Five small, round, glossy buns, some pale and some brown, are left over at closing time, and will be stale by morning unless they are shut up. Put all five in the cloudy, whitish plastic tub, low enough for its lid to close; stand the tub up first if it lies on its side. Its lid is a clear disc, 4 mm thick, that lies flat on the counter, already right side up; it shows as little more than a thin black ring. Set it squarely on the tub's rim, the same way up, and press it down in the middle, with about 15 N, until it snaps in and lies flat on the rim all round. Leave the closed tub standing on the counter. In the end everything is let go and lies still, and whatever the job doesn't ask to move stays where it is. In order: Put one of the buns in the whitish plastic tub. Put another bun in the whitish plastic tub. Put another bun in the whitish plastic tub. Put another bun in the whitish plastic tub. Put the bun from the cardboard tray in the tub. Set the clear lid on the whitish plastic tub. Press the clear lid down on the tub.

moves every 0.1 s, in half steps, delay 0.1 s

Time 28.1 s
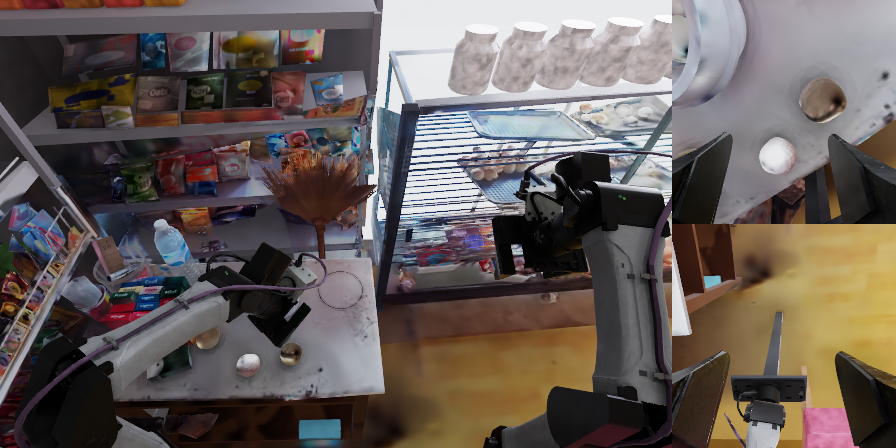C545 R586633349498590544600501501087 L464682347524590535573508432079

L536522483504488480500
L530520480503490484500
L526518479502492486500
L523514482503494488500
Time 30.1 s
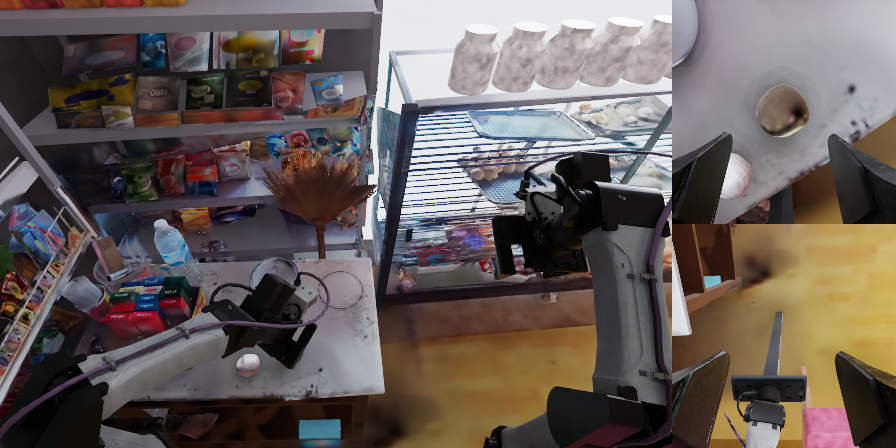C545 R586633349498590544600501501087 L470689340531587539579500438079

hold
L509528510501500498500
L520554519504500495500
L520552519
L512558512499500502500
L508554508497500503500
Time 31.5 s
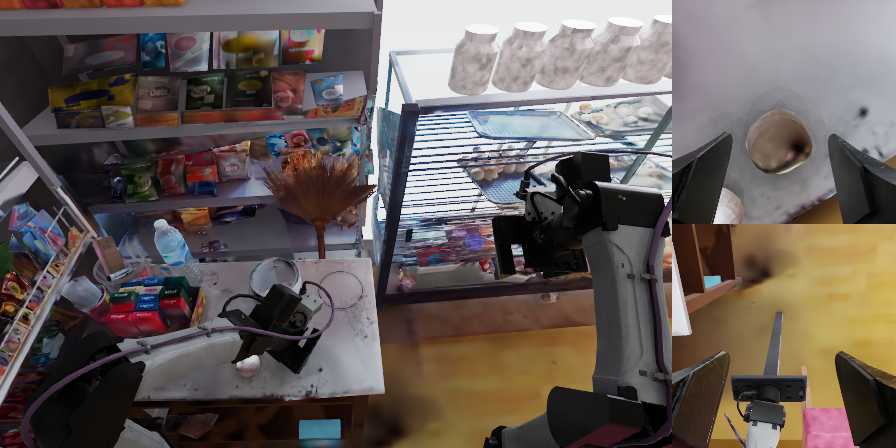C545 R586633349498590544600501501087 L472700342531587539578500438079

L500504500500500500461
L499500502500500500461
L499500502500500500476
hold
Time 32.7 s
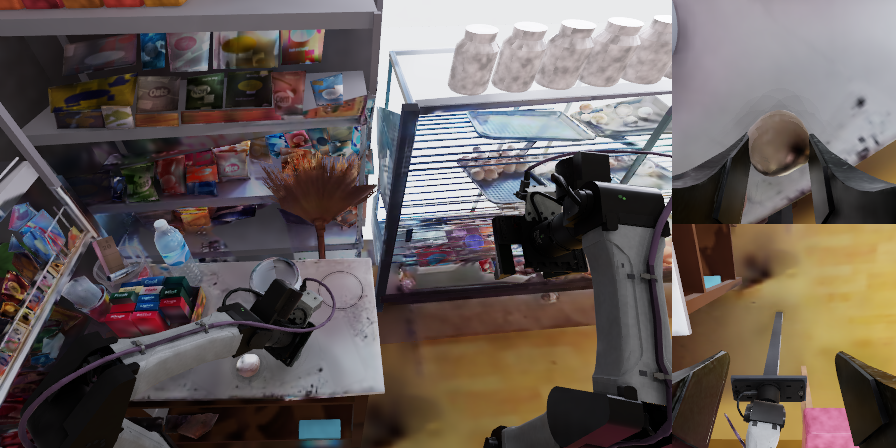C545 R586633349498590544600501501087 L471694343530588538579500438045

L465370572516496504500
L461376566514496508500
L463378567514496508500
L463414571513496510500
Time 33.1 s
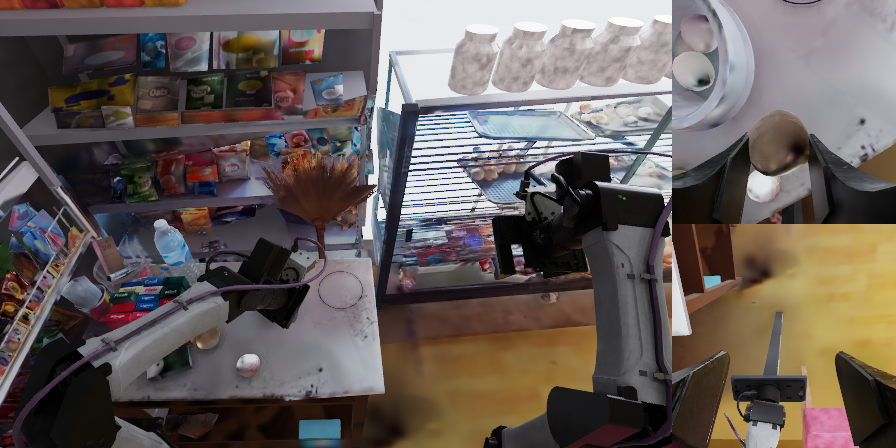C545 R586633349498590544600501501087 L470674357530582548581504442045

L462456575511496511500
L461486572505498513500
L461500577506498511500
L467496577511498509500
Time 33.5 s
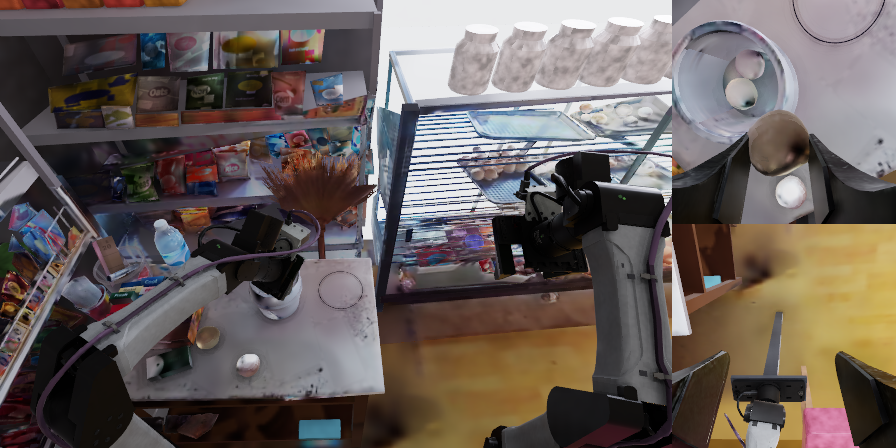C545 R586633349498590544600501501087 L465668370526581552583509445045

L473494573513498505500
L484488569516500503500
L489482567517500501500
L489478563518500499500
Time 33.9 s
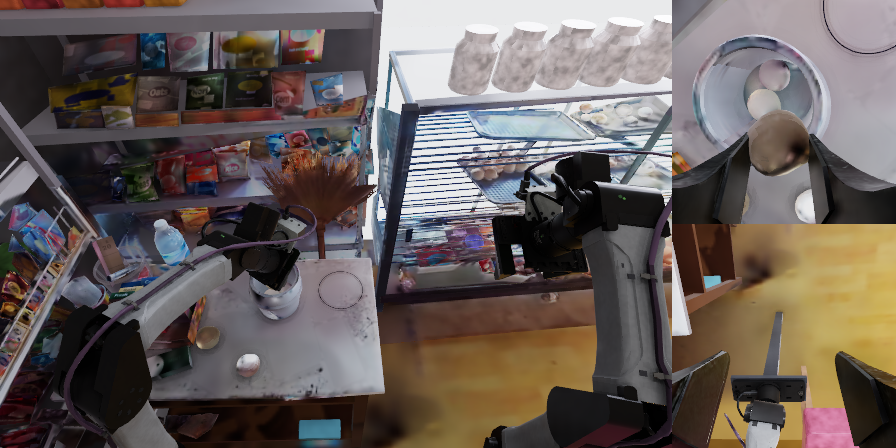C545 R586633349498590544600501501087 L462672377523582553583512446045

L491476557516500498500
L491476551516500498500
L494476545515500500500
L495476543513500499500
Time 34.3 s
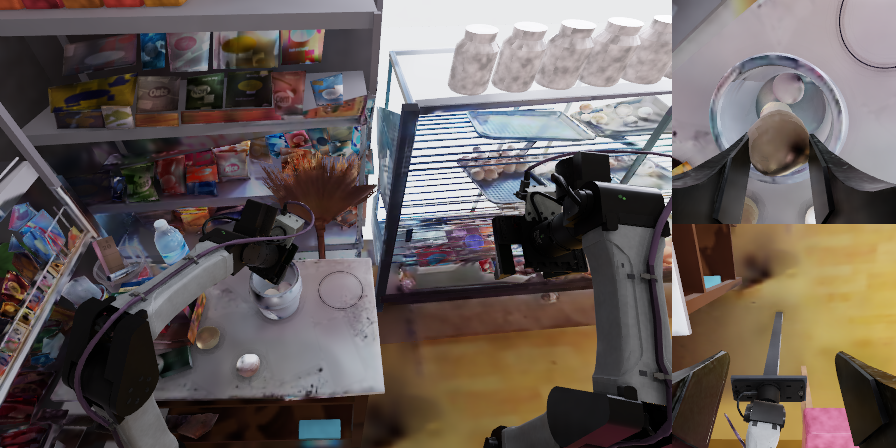C545 R586633349498590544600501501087 L460673382522581555584513447045

L495476543513500499500
L492476544513500499500
L492476540513500499500
L494474534512500498500
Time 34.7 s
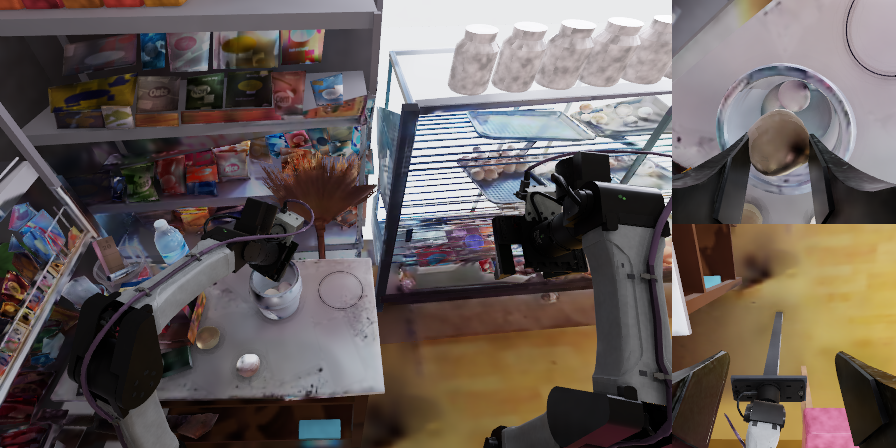C545 R586633349498590544600501501087 L460674385522580556584514447045

L496472529512500498500
L497472527512500498500
L496472524512500498500
L496474524512500498500
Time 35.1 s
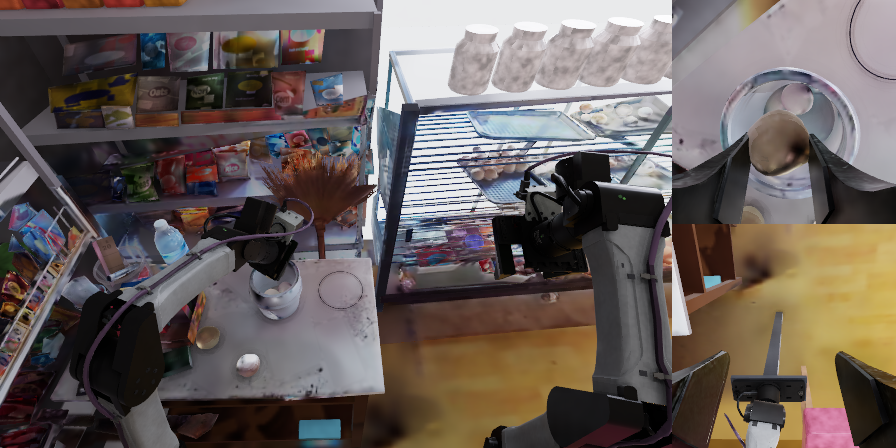C545 R586633349498590544600501501087 L460674385522580556584514448045

L498476521509500499500
L498484514506500501500
L499492506
hold
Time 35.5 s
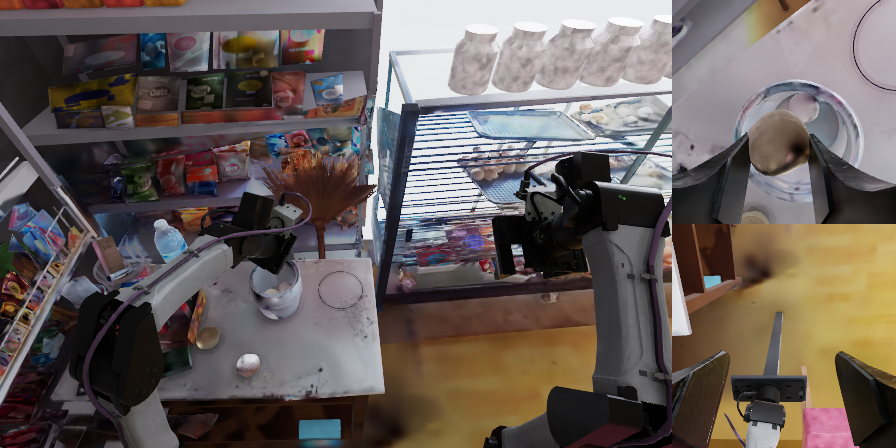C545 R586633349498590544600501501087 L460670388523577560584516448045

L499504497
L499504497
L499504497
L499504497
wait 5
L500528504503500499500
L502552512505500498500
L501576509
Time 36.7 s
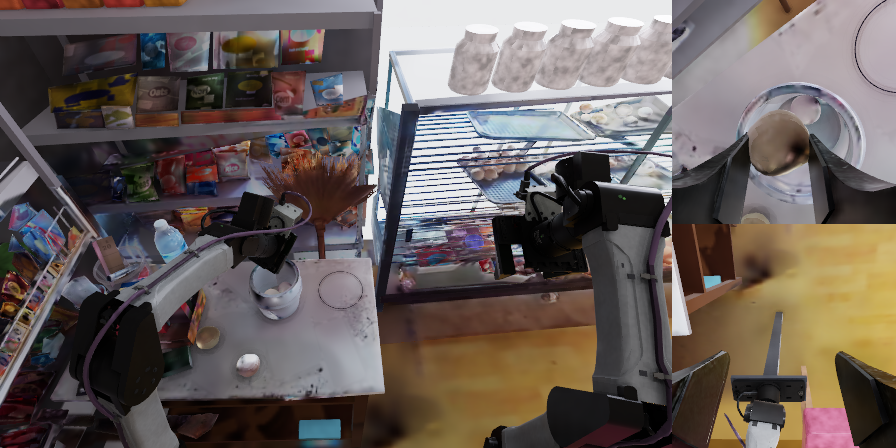C545 R586633349498590544600501501087 L460672389522576561584517448045

L498586506501500498500
L497568503501500498500
L497550503501500498500
L498526504
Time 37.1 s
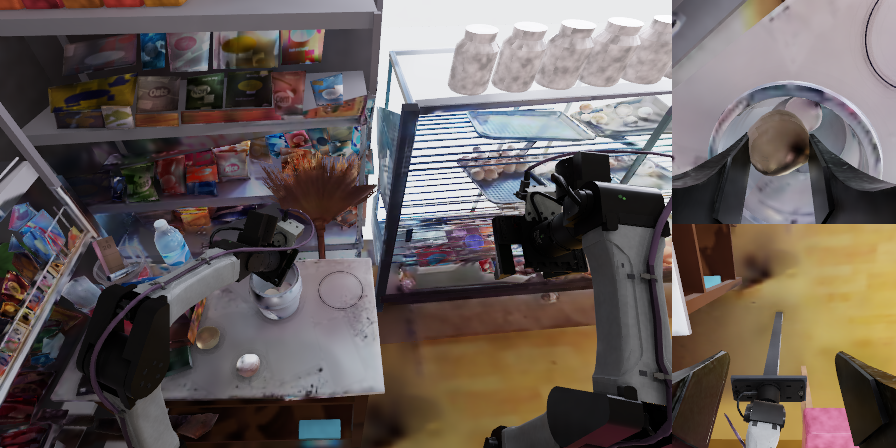C545 R586633349498590544600501501087 L459684388521578559584516448045

L499514502
L498510499
L497510497
L497510497
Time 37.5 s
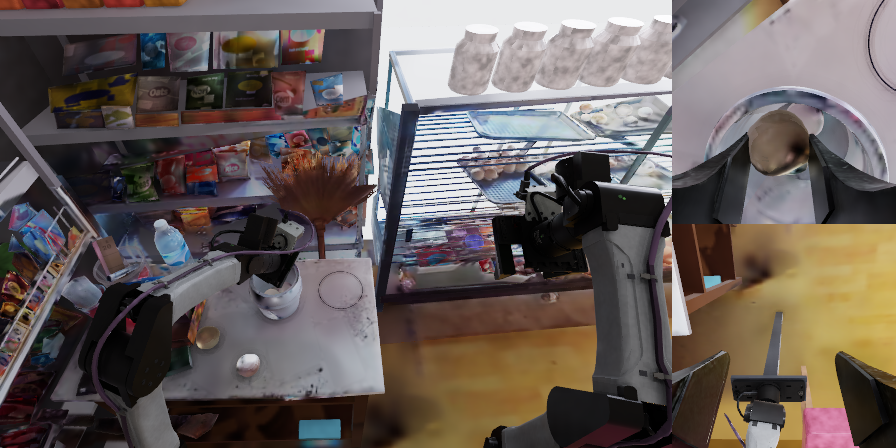C545 R586633349498590544600501501087 L459685389522577560584516449045

L498510495
L498510495498502499514
L499506497500502500514
L500500500500502500509
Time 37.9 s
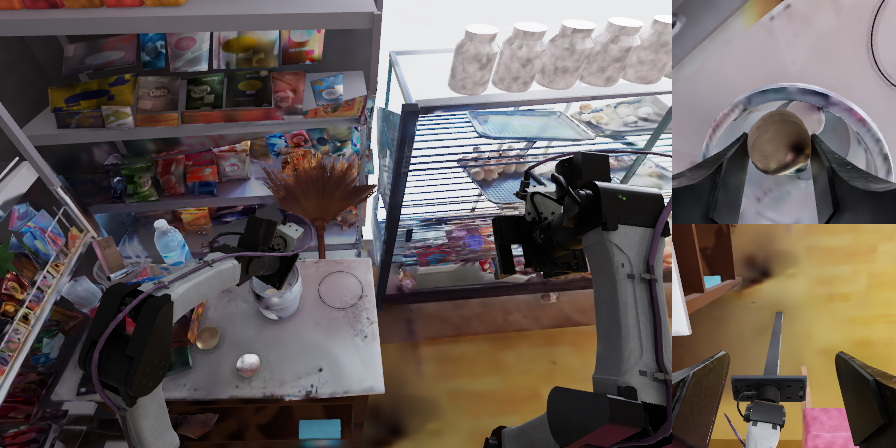C545 R586633349498590544600501501087 L459686389522577560584516449053

hold
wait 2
L498472488496500500500
L493444480490500502500
L493404460487494501513
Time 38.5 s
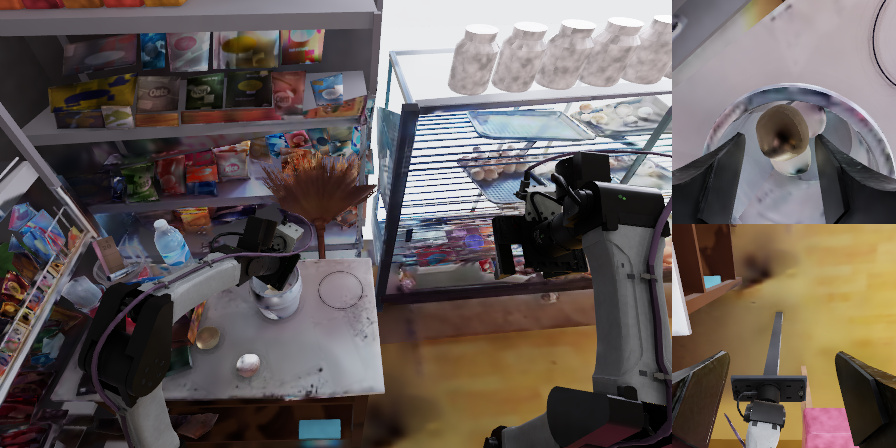C545 R586633349498590544600501501087 L458686388521578559584516448057

L493368445486488496513
L490382417483482493519
L488408395482478492511
L485444387477478492507
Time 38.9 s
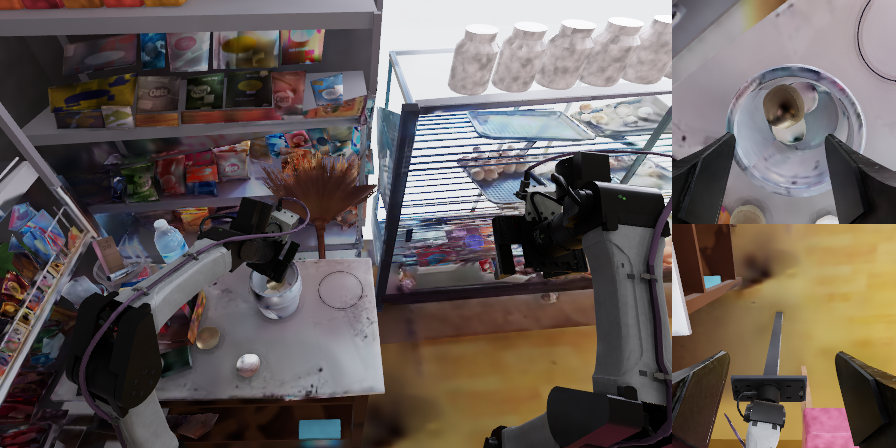C545 R586633349498590544600501501087 L457672384521579557586513451077

L485488387475478493500
L481524387474478495500
L479544387474478495500
L480542394476480496500
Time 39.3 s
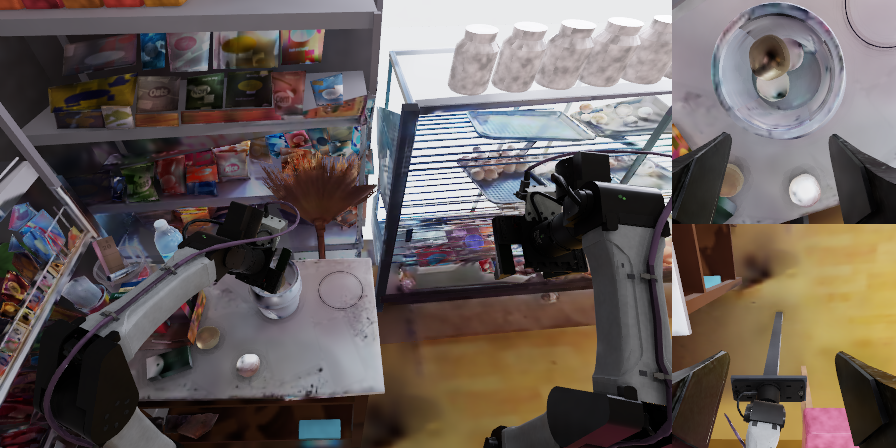C545 R586633349498590544600501501087 L454672369518585550591504459081

L481534403480480496500
L482530405481480494500
L489520424484484496500
L488520425484484496500
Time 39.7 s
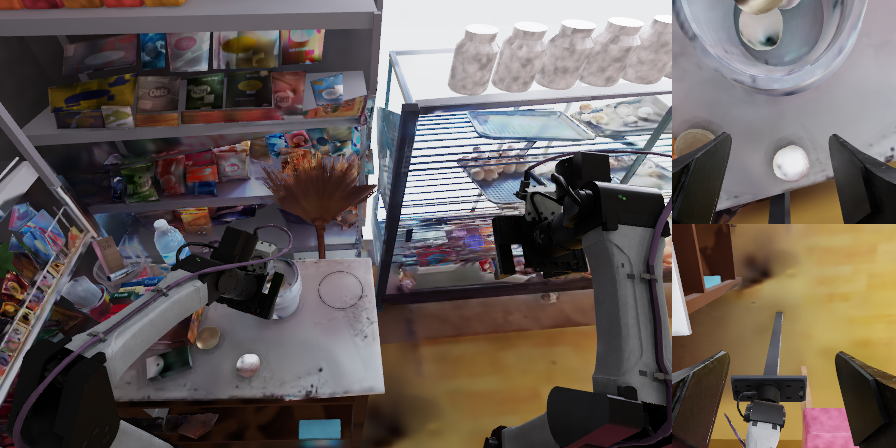C545 R586633349498590544600501501087 L450679356516589543594499467081

L487524423484484496500
L485530413483484495500
L488524425485486494500
L492516438487486495500
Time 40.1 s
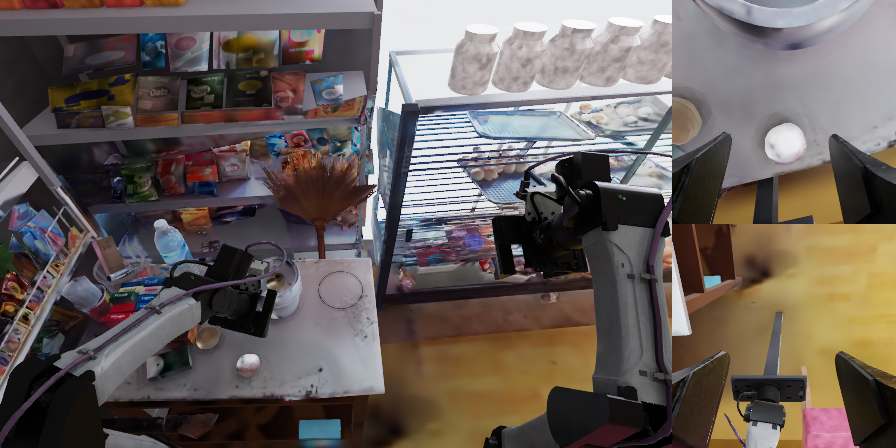C545 R586633349498590544600501501087 L447685347514592538596496474081

L495512446489488495500
L497510451489490495500
L497506455491492496500
L499504461492492494500
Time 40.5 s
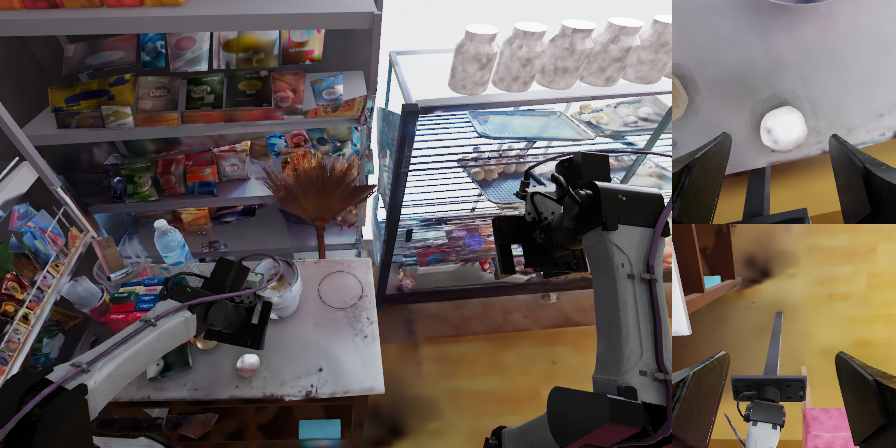C545 R586633349498590544600501501087 L446687342513593535597495478081

L499504462493494495500
L500502465493494497500
L500502465493496497500
L501502468493494497500
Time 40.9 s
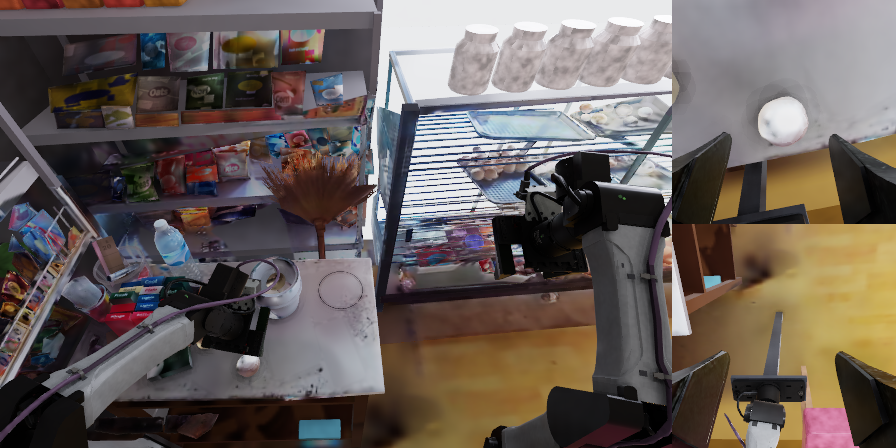C545 R586633349498590544600501501087 L445689339513593533598494480081

L500500470493496497500
L502496475495496496500
L503494477
L502494479
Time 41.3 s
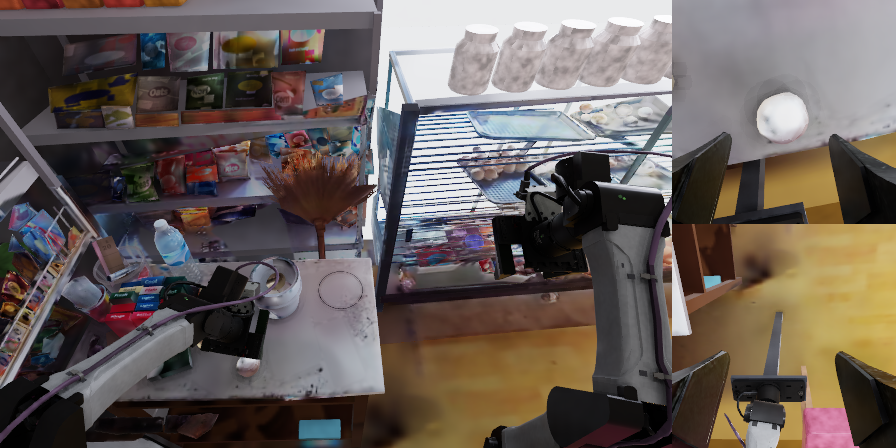C545 R586633349498590544600501501087 L445690337513594532598493481081

L502494481
L503494482
L502496481
L501498483
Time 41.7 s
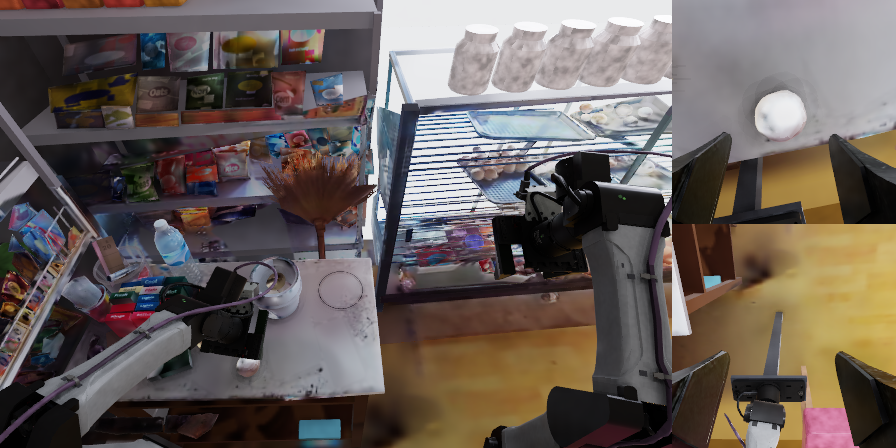C545 R586633349498590544600501501087 L445689337514593533598491482081

L497502486493500501500
L498502488
L499502493
hold
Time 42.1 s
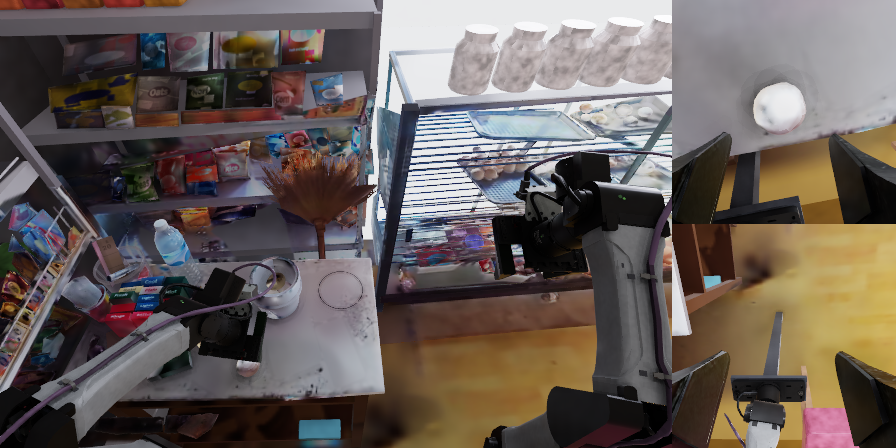C545 R586633349498590544600501501087 L445689335514594531598491483081

hold
hold
L503500503
L503500503
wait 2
L504520510504500500500
L509540519507500499500
L509556519
L509562519505500498500
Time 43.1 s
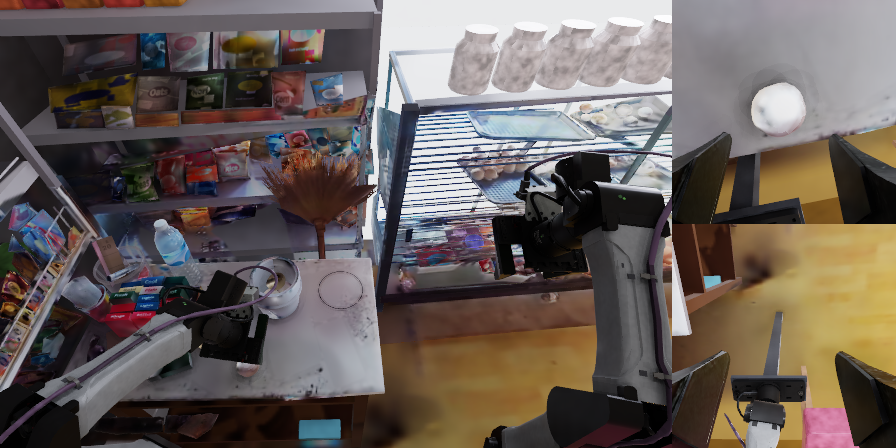C545 R586633349498590544600501501087 L445692334514594530598491482081

L507548520505498498500
L506540518505498498500
L506524518507498499500
L504514515507498499500
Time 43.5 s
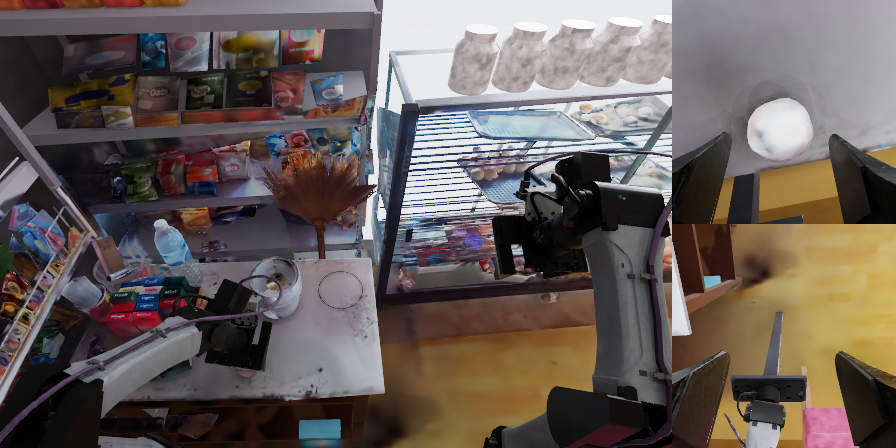C545 R586633349498590544600501501087 L445700334513595528598492482081

L504506515507498499500
L502506512505498498500
L501506509
L501506509
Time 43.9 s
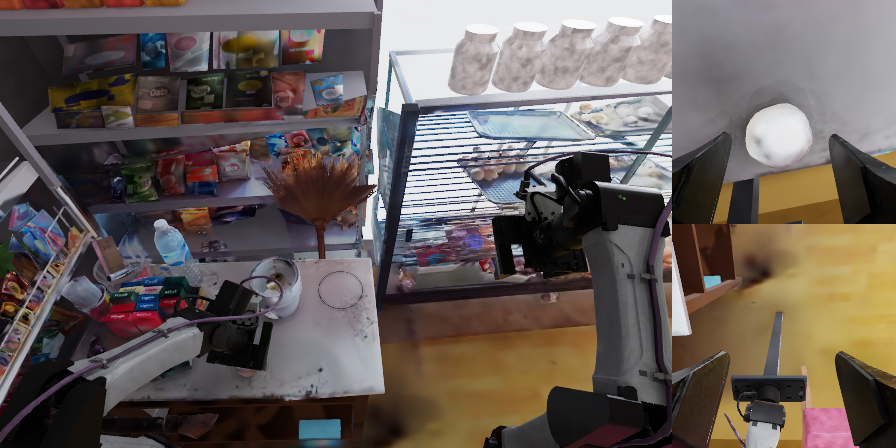C545 R586633349498590544600501501087 L446700335514595529598491482081

L501506507504498500461
L499504506502498501461
L498504504502498501476
hold
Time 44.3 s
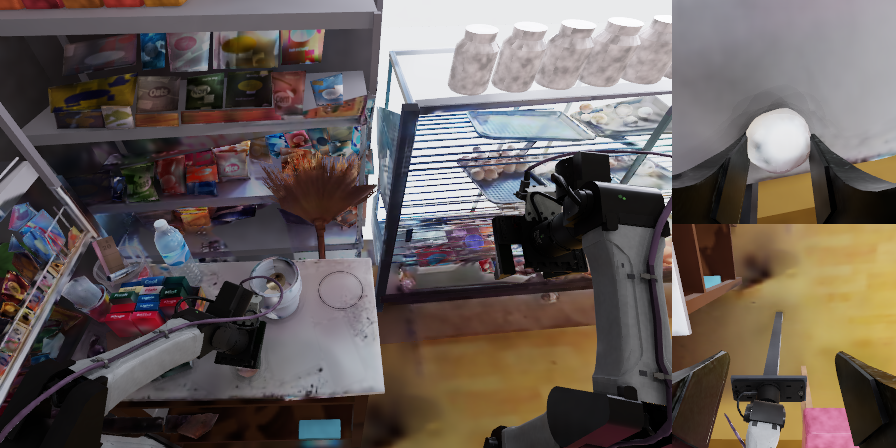C545 R586633349498590544600501501087 L446701336514594530598491482046

hold
hold
hold
L497464497495496502500
L496428494488490502500
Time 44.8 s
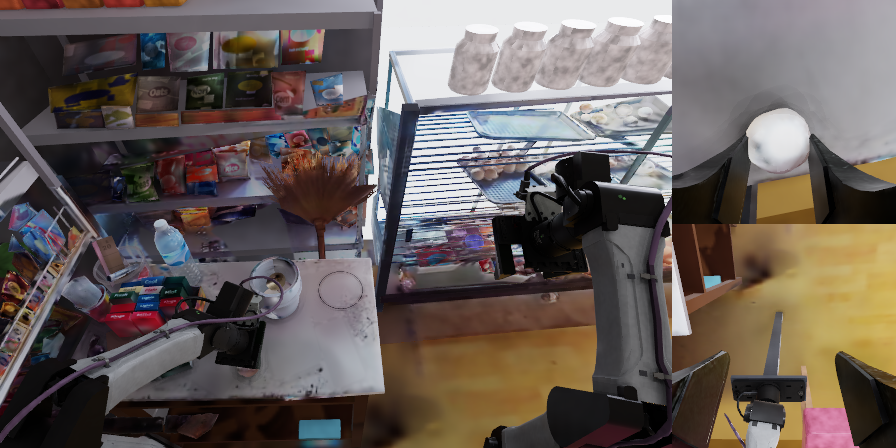C545 R586633349498590544600501501087 L446701336514594531598491483045

L509398530487478501500
L523384564486466498500
L527392579481458498500
L521408572473454502500
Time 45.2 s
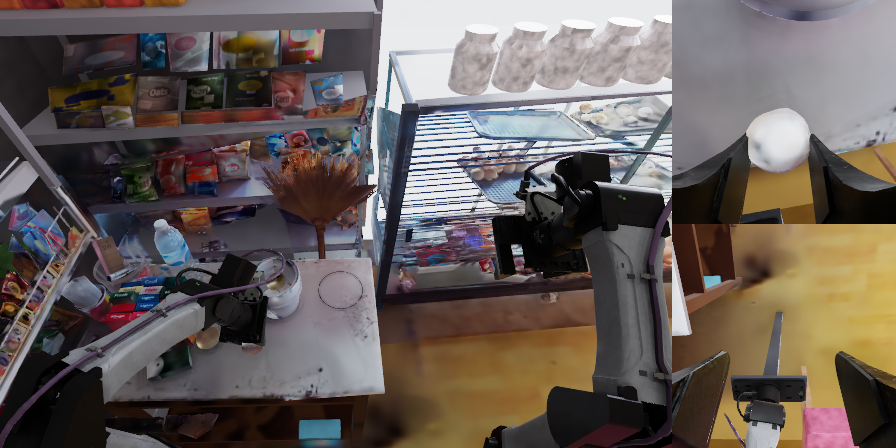C545 R586633349498590544600501501087 L451687346515594532599487492045

L514412565469452502500
L510408563469452502500
L503424554471456503500
L500442541472460503500
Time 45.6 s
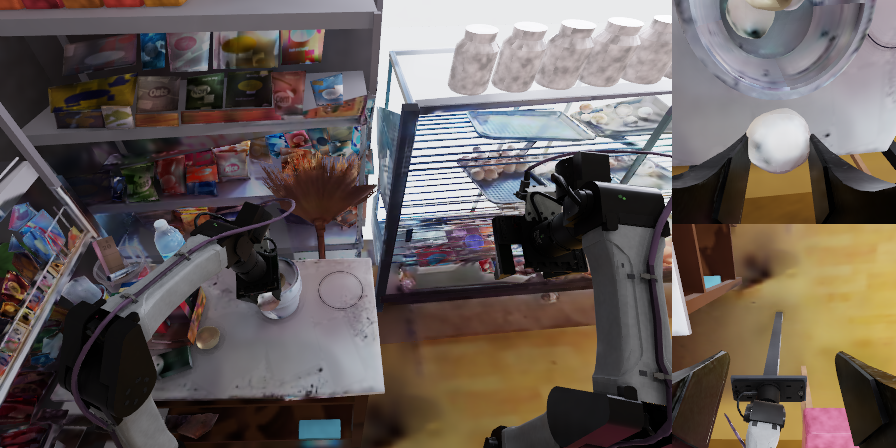C545 R586633349498590544600501501087 L460670367512595528597483515045

L494462524472466505500
L489472511473472506500
L482492506478476506500
L478506500481480505500
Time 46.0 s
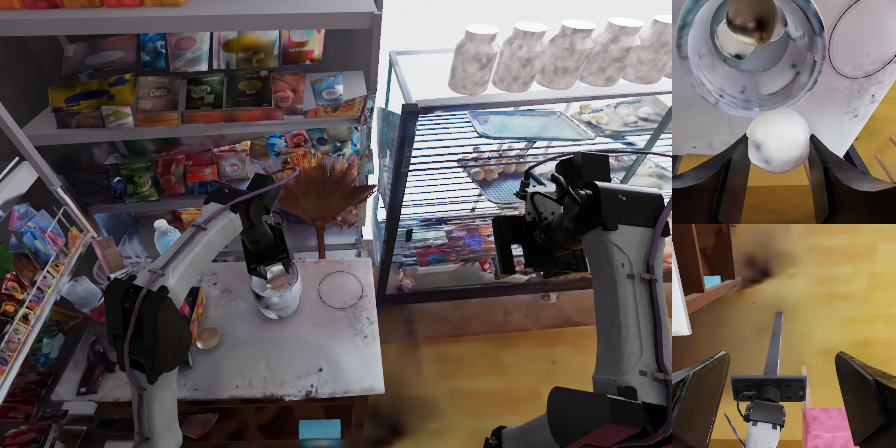C545 R586633349498590544600501501087 L463666375511597524595483528045

L477516499482482506500
L479516504487486505500
L482510506490488504500
L483504504492490503500
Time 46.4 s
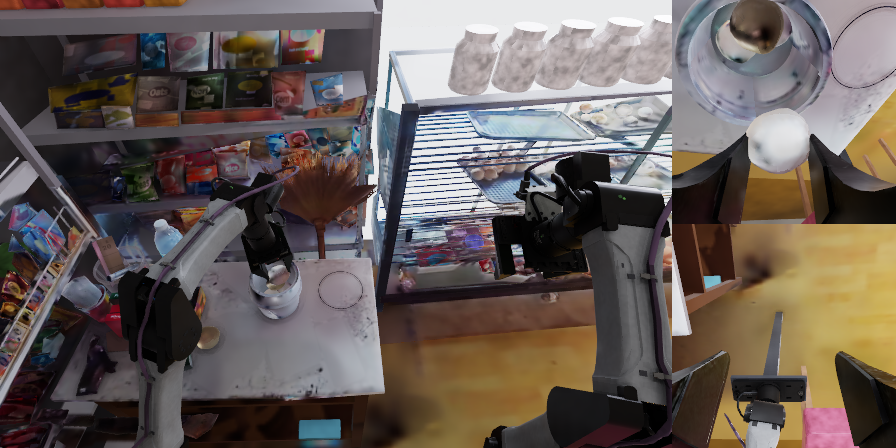C545 R586633349498590544600501501087 L463669377509598519592485535045

L482502506492490503500
L481502503492490503500
L482504506492492503500
L480504500492492503500
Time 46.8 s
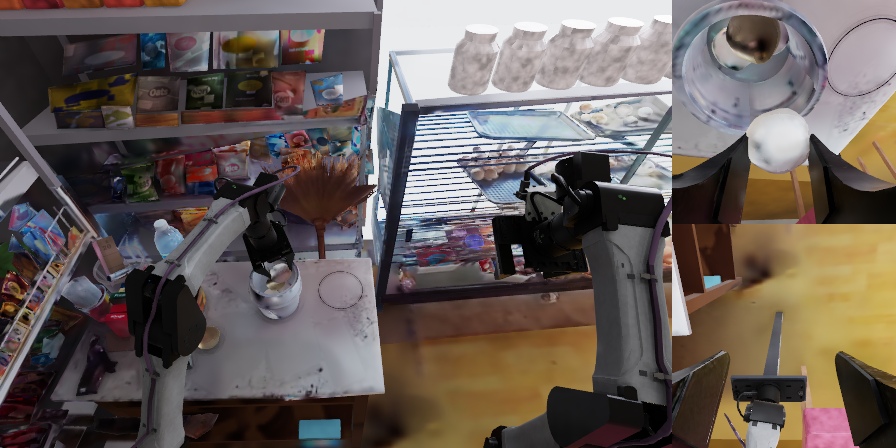C545 R586633349498590544600501501087 L463670379508598519591485538045

L480500496492494503500
L481496494492494503500
L482494492494496504500
L482494492494496504500
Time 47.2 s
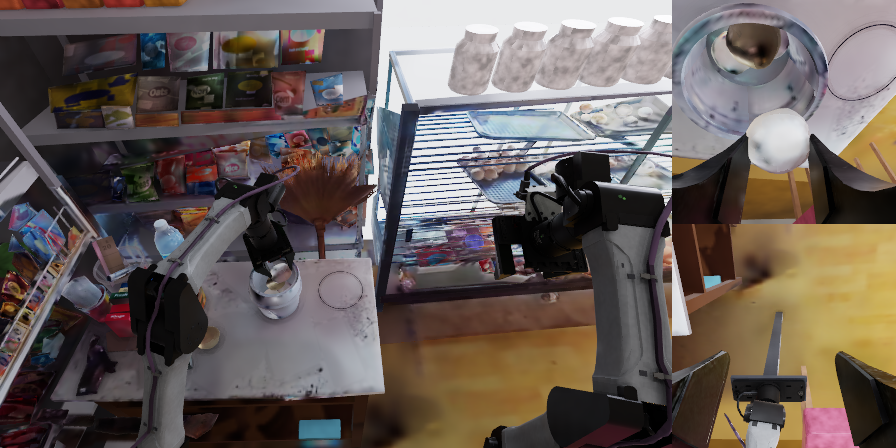C545 R586633349498590544600501501087 L463671380508598519591485539045

L481496490492496503500
L482496490494498504500
L486498492494498504500
L492500492
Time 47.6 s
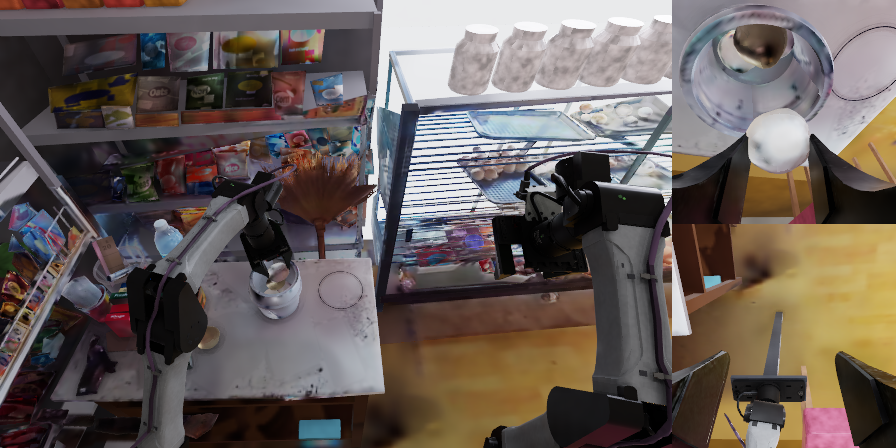C545 R586633349498590544600501501087 L461670379507598517590486541045

L498502495
hold
hold
hold
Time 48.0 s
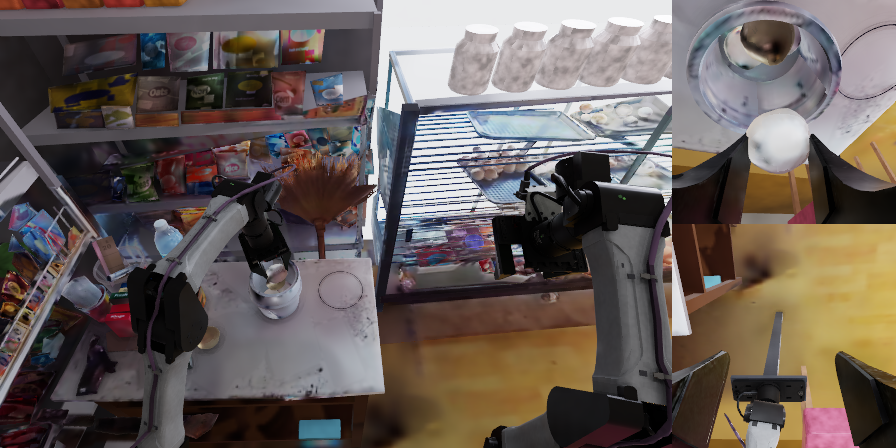C545 R586633349498590544600501501087 L461670379506599516590488541045

hold
L503524503503500499500
L505546509505500498500
L502558505505500498500
L504544510510500496500
L506520516516500494500
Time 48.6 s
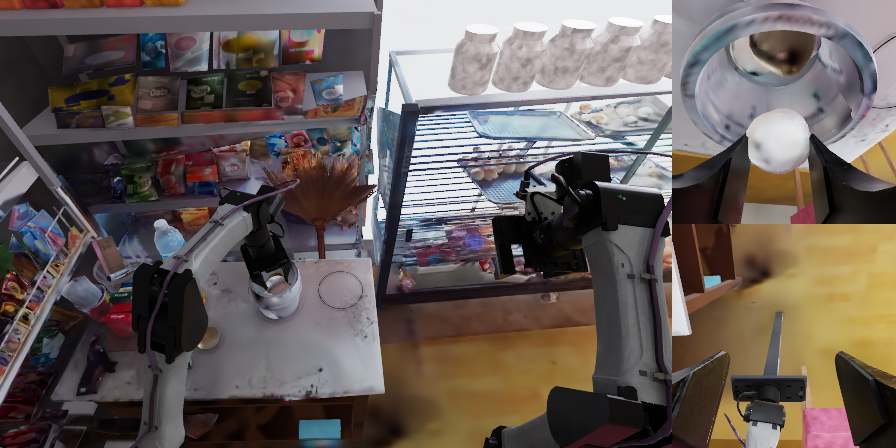C545 R586633349498590544600501501087 L460682377504599510590493542045

L504506510513500495500
L507486514516500494500
L506474516516502494500
L507470514516502494500
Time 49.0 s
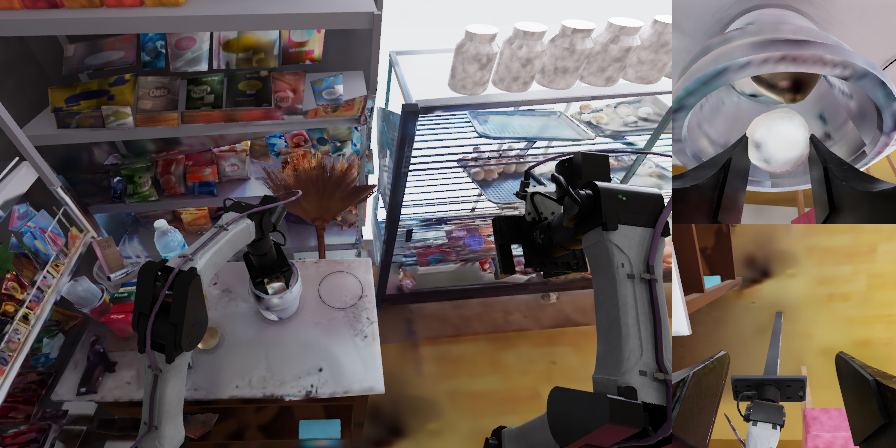C545 R586633349498590544600501501087 L460687376503600509590493542045

L506470511516500494500
L506470511514500493500
L505468509514500493500
L505468509513502495514
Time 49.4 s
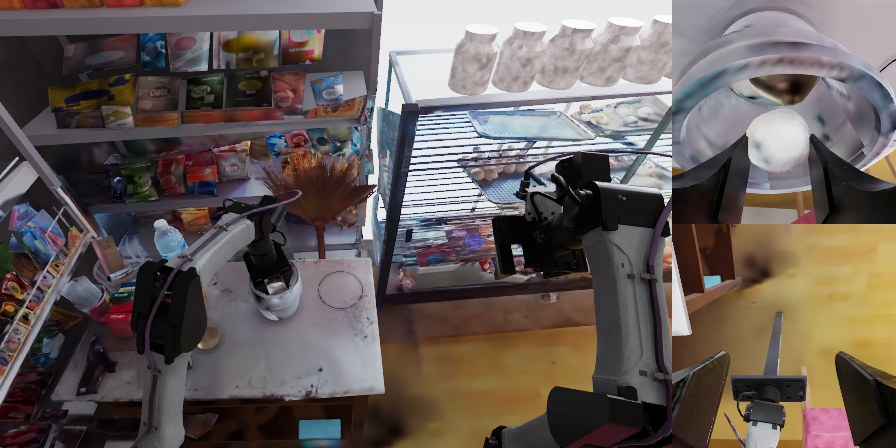C545 R586633349498590544600501501087 L460686377504599511590491542045

L504478506509502495514
L503494503503500497509
L502508501
L501512498
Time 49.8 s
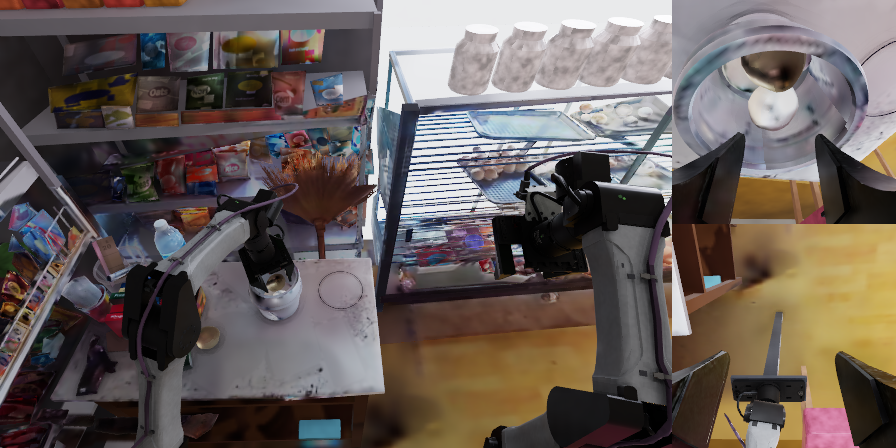C545 R586633349498590544600501501087 L460682378506598517590488541058

L501510498
L498476490493502501500
L494442482490504502500
L486432483494520504520
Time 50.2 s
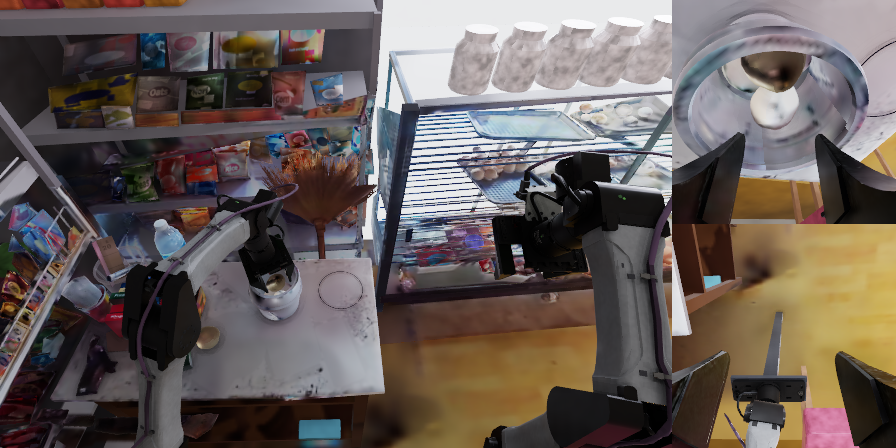C545 R586633349498590544600501501087 L460678378506598518590487541058

L473448477495538507520
L458486460489550511519
L451494457489558511507
L452494455492562509500
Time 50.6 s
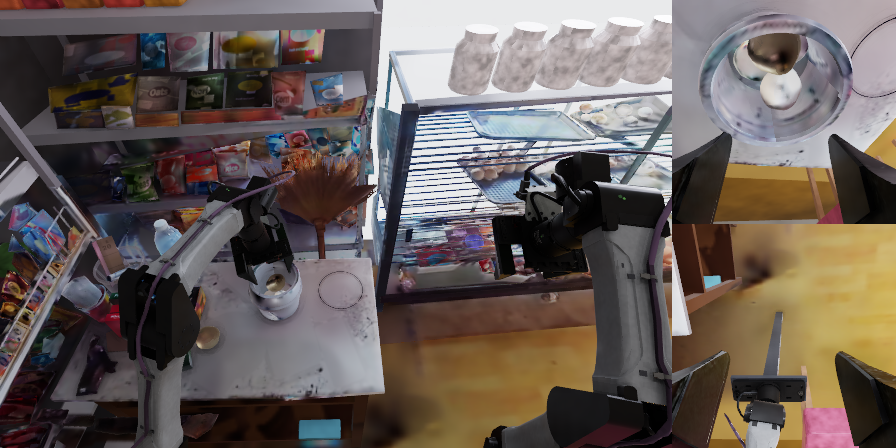C545 R586633349498590544600501501087 L456673378507598517596489525084

L453490452492564508500
L453486452495566507500
L454484454495566507500
L453488456495566507500
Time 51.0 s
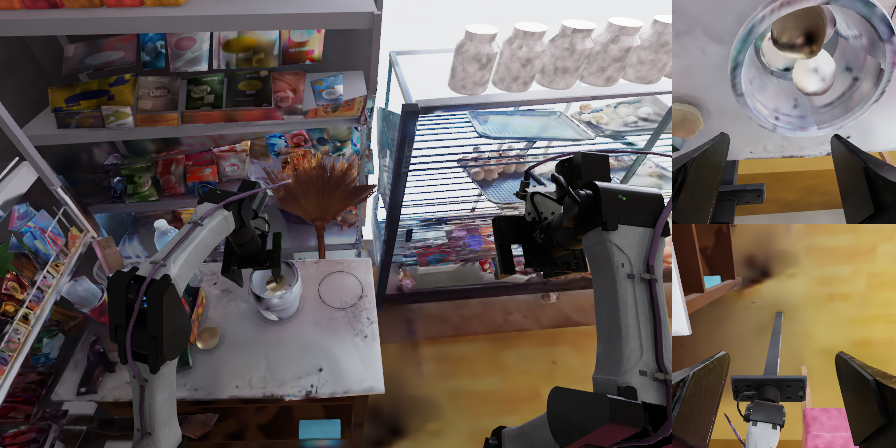C545 R586633349498590544600501501087 L449673373507599514600493497084

L454492459495566507500
L457498458495564507500
L458500460495564507500
L460502466497564507500
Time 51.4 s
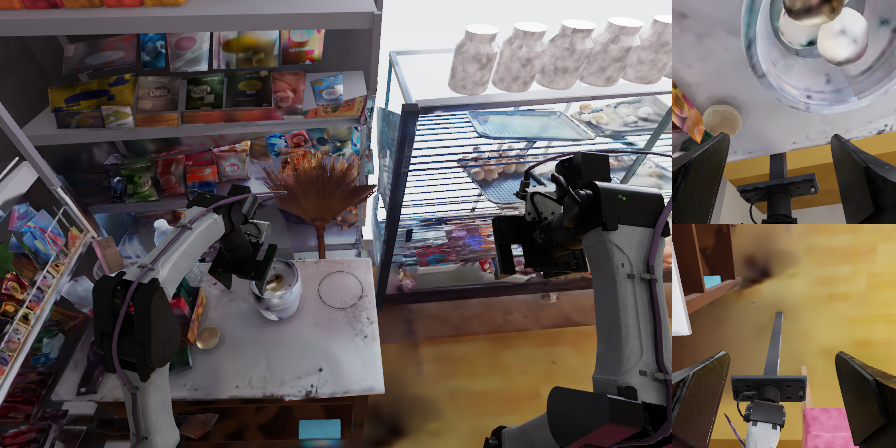C545 R586633349498590544600501501087 L442674368507599510595497468084

L462504471498564506500
L463508474500564504500
L464510478500564504500
L466512483503564503500
